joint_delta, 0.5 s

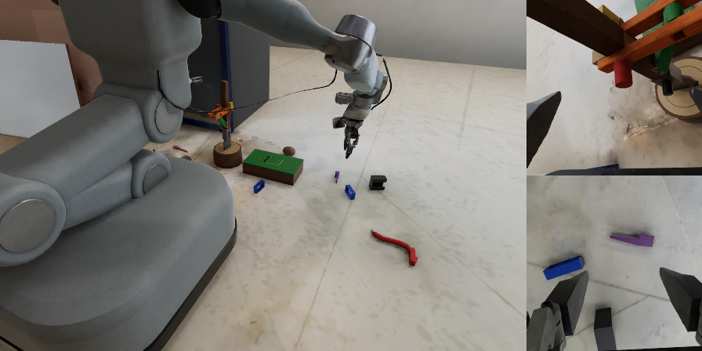R joints -20 30 -34 59 -16 24 -60, 445 -512 149, 4 10 -99, 95 32 7, 62. L joints -26 -30 111 -112 -10 -5 -12, 394 74 288, 40 -73 -55, -74 10 -67, 101. Camera -670 -640 755, 76 33 -56, 40 -92 0

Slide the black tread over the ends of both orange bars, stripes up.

R499520488453380491554501 L500500500500500500500501
